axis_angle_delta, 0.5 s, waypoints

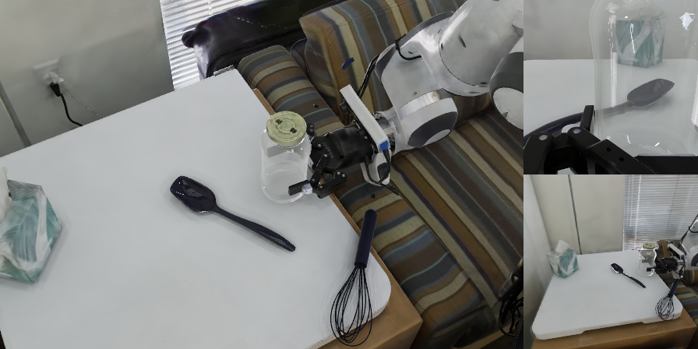R 658 -63 53, 62 79 1, 79 -62 0, 88. Camera 381 515 929, 28 -52 -81, -88 -47 0

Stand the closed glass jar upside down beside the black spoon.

position: -0.2 0.0 0.0; rotation: 0.23 0.91 -0.36 0.4
